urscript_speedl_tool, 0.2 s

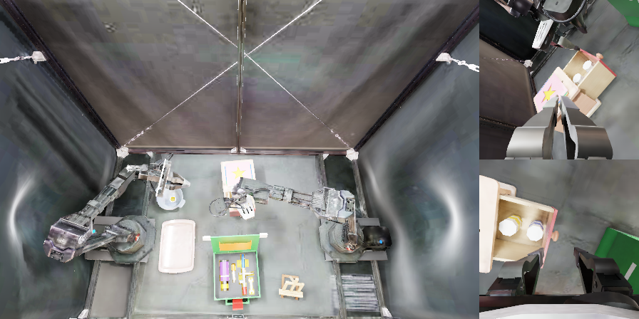R 39 1100 297, 2 99 -14, 37 -13 -92, 42. L -185 1004 375, 94 34 -4, -28 72 -64, 0. Camera 1248, 2 90 43, 100 -2 0

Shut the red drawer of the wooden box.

speedl(in_tool([-0.006, 0.021, -0.002, 0.14, 0.04, 0.70]), a=5) # right
rq_move(228) # right
speedl(in_tool([0.000, 0.000, 0.000, 0.00, 0.00, 0.00]), a=5) # left
rq_move(255) # left
